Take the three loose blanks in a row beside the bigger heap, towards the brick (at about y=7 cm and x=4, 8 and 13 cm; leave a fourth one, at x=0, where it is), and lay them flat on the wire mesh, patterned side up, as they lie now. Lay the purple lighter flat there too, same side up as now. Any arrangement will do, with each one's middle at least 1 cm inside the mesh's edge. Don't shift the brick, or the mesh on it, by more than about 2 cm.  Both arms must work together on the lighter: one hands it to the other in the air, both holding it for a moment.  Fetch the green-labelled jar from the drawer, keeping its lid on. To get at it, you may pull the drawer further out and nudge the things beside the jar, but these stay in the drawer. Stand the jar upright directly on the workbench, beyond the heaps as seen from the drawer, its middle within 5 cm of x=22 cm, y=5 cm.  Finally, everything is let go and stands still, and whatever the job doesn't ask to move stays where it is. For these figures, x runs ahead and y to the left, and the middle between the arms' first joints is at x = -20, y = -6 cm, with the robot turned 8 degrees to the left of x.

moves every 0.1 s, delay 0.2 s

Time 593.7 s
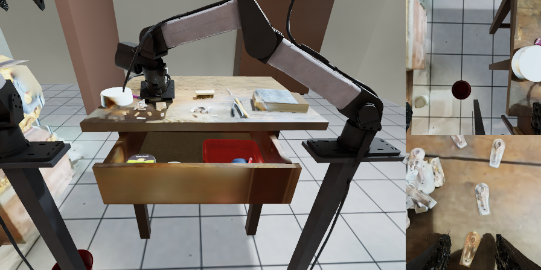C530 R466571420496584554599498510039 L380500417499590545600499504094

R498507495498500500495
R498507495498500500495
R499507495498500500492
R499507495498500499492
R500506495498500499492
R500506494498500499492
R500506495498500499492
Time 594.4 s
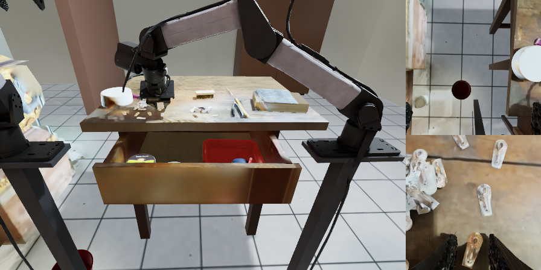C530 R466571420495584555599499510026 L380500417499590545600499504094

R500506495498500499492
R500506495498500499492
R501506494498500499493
R501506494498500499494
R501506494498500499495
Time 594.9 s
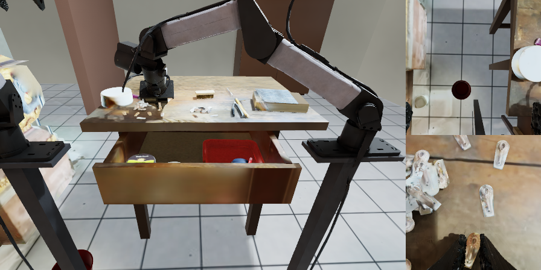C530 R465571420495584555599500510012 L380500417499590545600499504094

R501506494498500498495
R502506494498500498495
R501506494498500499495
R501506494498500499506
R501506494
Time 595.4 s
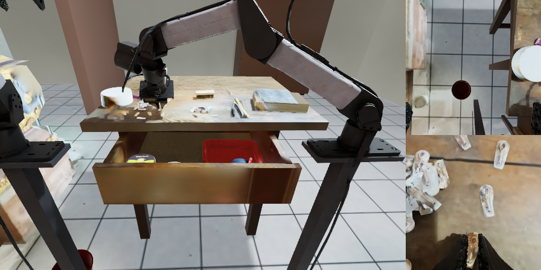C530 R465571420495584555599500510011 L380500417499590545600499504094

R502506494
R502506494
R502507494498500498500
R502506494498500498500
R502506494498500498500
R501506494
R501506494
R501506494
R501506494
R501506494
R501506494
R501496494
R501486493
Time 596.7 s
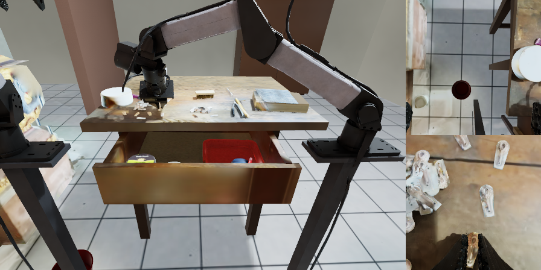C530 R465571420495584555599500510011 L380500417499590545600499504094

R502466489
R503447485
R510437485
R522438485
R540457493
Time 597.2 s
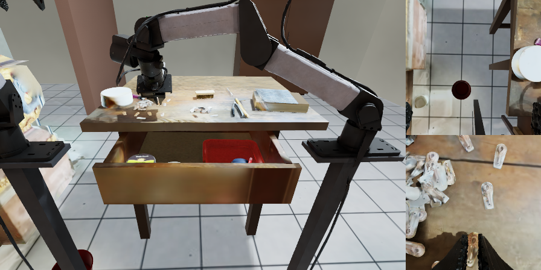C530 R464562417494584554599500511011 L380500417499590545600499504094

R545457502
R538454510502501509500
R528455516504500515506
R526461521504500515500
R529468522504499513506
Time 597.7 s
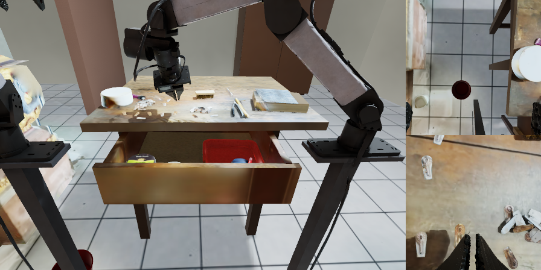C530 R484558412506586550599488510007 L380500417499590545600499504094

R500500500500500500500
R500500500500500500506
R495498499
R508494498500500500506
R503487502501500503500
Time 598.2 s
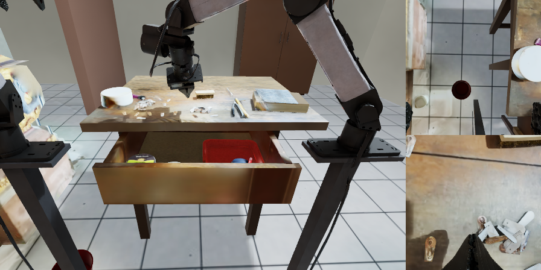C530 R491561415508587549599486509001 L380500417499590545600499504094

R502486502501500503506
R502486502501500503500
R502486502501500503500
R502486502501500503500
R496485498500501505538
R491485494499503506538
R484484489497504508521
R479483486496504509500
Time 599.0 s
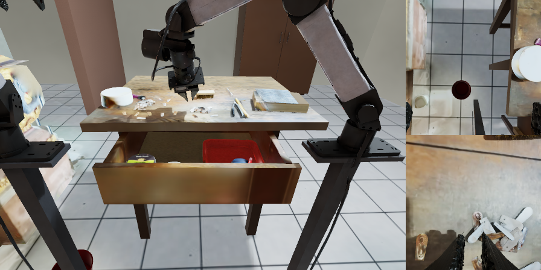C530 R491561415508587548599487508037 L380500417499590545600499504094

R483486487496504508500
R488488488496504506500
R491489490496504506500
R490488491497503506500
R493488493498502505500
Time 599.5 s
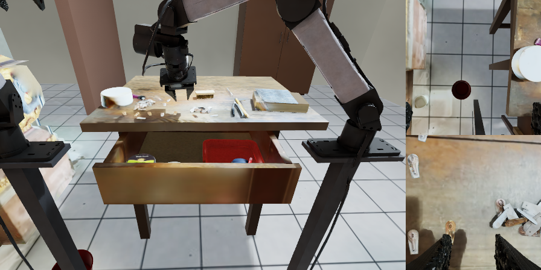C530 R484560411503590544600494504037 L380500417499590545600499504094

R493487493498502504500
R492488494498502504500
R492488494498502505500
R493488493498501505500
R493487493498501504500
